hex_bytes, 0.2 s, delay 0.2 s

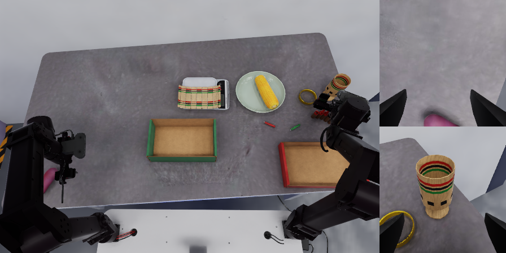R 501 763 429, 42 45 79, 89 0 -46, 85. L -438 765 211, -2 100 -1, 17 -1 -99, 63. Camera 878, -5 91 41, 100 5 0

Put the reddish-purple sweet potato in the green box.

8068028008008008000386FD7FF8008087F562944F
